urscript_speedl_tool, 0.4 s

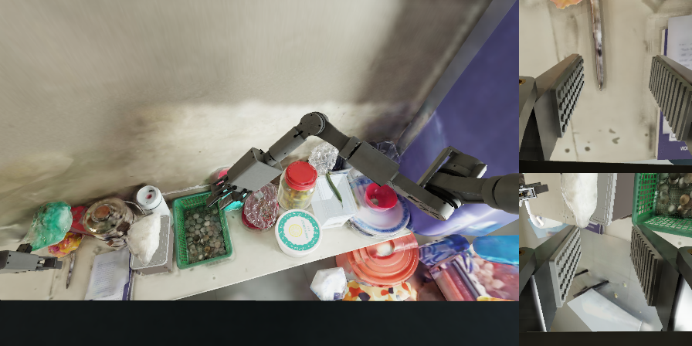R -111 589 321, -68 71 -19, 68 71 19, 34. L -659 810 212, 0 98 20, 99 -3 13, 45. Base. Head 0 54. Camera 943, 0 82 58, 100 -1 0

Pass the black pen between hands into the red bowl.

speedl(in_tool([0.000, 0.000, 0.000, 0.00, 0.00, 0.00]), a=5) # right
rq_move(142) # right
speedl(in_tool([0.001, -0.010, 0.046, 0.04, 0.05, -0.07]), a=5) # left
rq_move(110) # left
set_base([0.000, 0.000, 0.000])
set_head([0.00, 0.00])
